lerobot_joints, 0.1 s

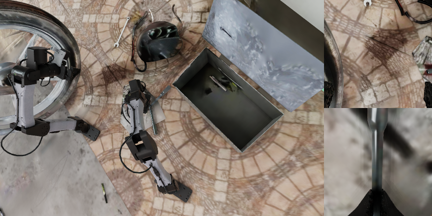R joints 47 131 105 -60 -8 -57, 297 38 8, -5 15 -99, 97 24 -1, 9. L joints 12 80 103 -86 5 11, 281 360 298, 47 2 -88, 1 -100 -1, 94. Camera 280 -428 1215, 4 30 -95, 49 -84 -24
{"right_j1.pos": 46.6, "right_j2.pos": 130.6, "right_j3.pos": 105.1, "right_j4.pos": -60.0, "right_j5.pos": -7.7, "right_j6.pos": -57.1, "right_grip.pos": 10, "left_j1.pos": 12.2, "left_j2.pos": 79.5, "left_j3.pos": 103.4, "left_j4.pos": -86.1, "left_j5.pos": 5.2, "left_j6.pos": 10.6, "left_grip.pos": 100}

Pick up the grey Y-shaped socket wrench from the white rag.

{"right_j1.pos": 47.1, "right_j2.pos": 130.7, "right_j3.pos": 104.1, "right_j4.pos": -58.0, "right_j5.pos": -9.5, "right_j6.pos": -58.3, "right_grip.pos": 0, "left_j1.pos": 12.2, "left_j2.pos": 79.5, "left_j3.pos": 103.4, "left_j4.pos": -86.1, "left_j5.pos": 5.2, "left_j6.pos": 10.6, "left_grip.pos": 100}
